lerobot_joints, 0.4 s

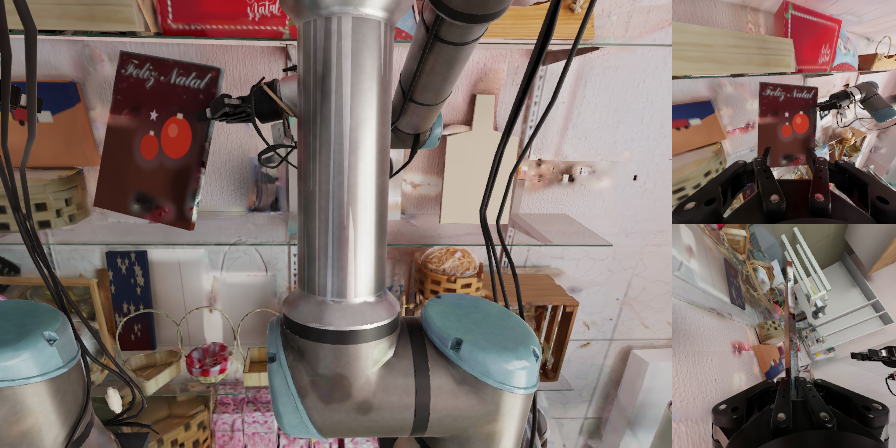R joints 90 -78 114 -163 -18 -31, 533 157 291, 18 95 -24, -90 26 35, 6. L joints 127 -114 134 -155 -147 221, 347 380 334, 81 -43 -39, -47 -88 -1, 58. Camera -342 -67 418, 93 -5 -38, -4 -100 2
{"right_j1.pos": 90.0, "right_j2.pos": -77.9, "right_j3.pos": 114.5, "right_j4.pos": -163.0, "right_j5.pos": -17.5, "right_j6.pos": -31.1, "right_grip.pos": 7, "left_j1.pos": 127.2, "left_j2.pos": -114.4, "left_j3.pos": 134.2, "left_j4.pos": -154.6, "left_j5.pos": -146.6, "left_j6.pos": 220.6, "left_grip.pos": 66}

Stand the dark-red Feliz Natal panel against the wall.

{"right_j1.pos": 90.7, "right_j2.pos": -74.5, "right_j3.pos": 107.3, "right_j4.pos": -148.2, "right_j5.pos": -17.3, "right_j6.pos": -49.0, "right_grip.pos": 0, "left_j1.pos": 127.2, "left_j2.pos": -114.4, "left_j3.pos": 134.2, "left_j4.pos": -154.6, "left_j5.pos": -146.6, "left_j6.pos": 220.6, "left_grip.pos": 66}
